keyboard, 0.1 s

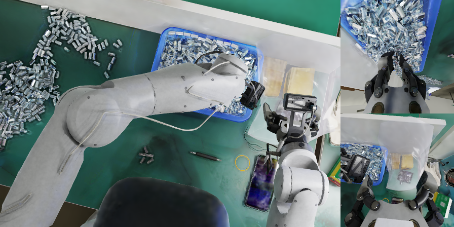R 303 1052 214, 10 54 83, 99 0 -11, 121. L 115 1130 298, 0 97 24, -48 21 -85, 12. Camera 1266, 0 98 18, 100 0 0

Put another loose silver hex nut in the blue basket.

L> a7 r4 s5 x1
